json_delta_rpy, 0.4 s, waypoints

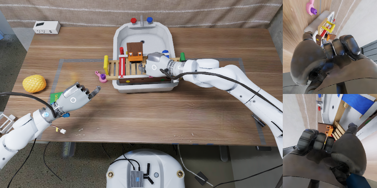R 644 -39 170, 75 -2 -66, -23 -95 -23, 80, tips -61 -119 235, -58 -213 234, -20 -142 134, 1 -143 131, 21 -149 123. L 540 225 133, 79 -15 -60, 39 -63 67, 42, tips -68 141 220, -68 194 221, -32 149 122, -11 150 120, 9 156 112. Camera 158 9 845, 46 1 -89, -1 -100 -1

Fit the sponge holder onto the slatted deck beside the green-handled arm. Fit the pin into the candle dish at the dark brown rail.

{"right": {"position": {"x": -36.5, "y": -82.8, "z": -16.8}, "rotation": {"roll": 11.2, "pitch": 5.0, "yaw": -15.5}, "grip": 0.76, "thumb": {"thumb_x": 1.3, "thumb_y": -3.2, "thumb_z": 0.4}, "index": {"index_x": 1.4, "index_y": 4.2, "index_z": 0.8}, "middle": {"middle_x": 0.0, "middle_y": -0.1, "middle_z": -0.1}}, "left": {"position": {"x": -28.5, "y": 73.7, "z": -13.5}, "rotation": {"roll": -8.0, "pitch": 8.8, "yaw": 14.7}, "grip": 0.42, "index": {"index_x": -0.1, "index_y": 0.3, "index_z": 0.0}, "ring": {"ring_x": 0.0, "ring_y": 0.0, "ring_z": -0.1}}}
